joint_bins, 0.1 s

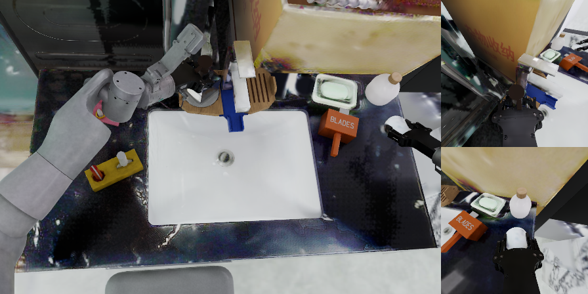R joints 33 75 -49 -50 64 8 43, 499 -611 205, 76 20 -61, 26 -97 0, 51. L joints -57 13 59 -65 -46 33 -11, 626 -90 268, 56 -66 -50, -77 -64 -1, 26. Camera 161 -5 1012, 34 -14 -93, -7 -99 13

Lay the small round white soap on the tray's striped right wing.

128 128 128 128 128 128 128 38 128 128 128 128 128 128 128 0
